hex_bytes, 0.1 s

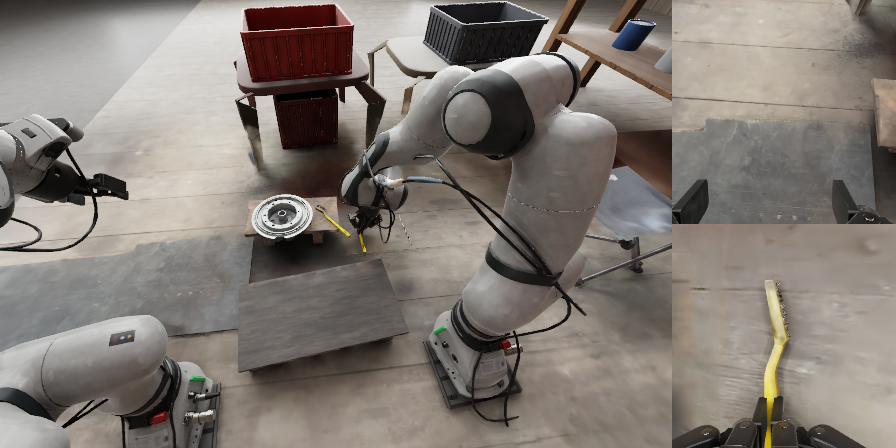R 93 805 618, -20 98 -4, 97 20 15, 8. L -522 426 418, -7 87 48, 99 -1 16, 89. Camera 821, 0 78 63, 100 0 0

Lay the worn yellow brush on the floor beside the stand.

8027F07BE800800800FEC800800800800800800000
